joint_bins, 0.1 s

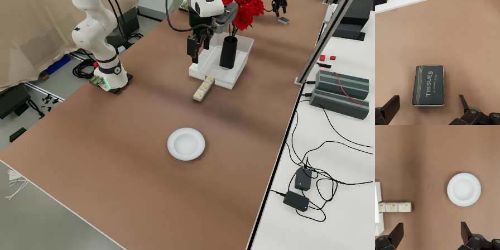R joints 7 4 -13 -93 1 98 -5, 586 -579 426, 3 -1 -100, 0 -100 1, 88. L joints 48 45 -38 -113 -35 178 85, 692 681 45, 53 -24 -81, -39 -92 2, 88. Camera 855 -1141 872, -30 50 -81, 87 49 -2

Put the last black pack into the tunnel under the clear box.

128 128 128 128 128 128 128 254 128 128 128 128 128 128 128 254
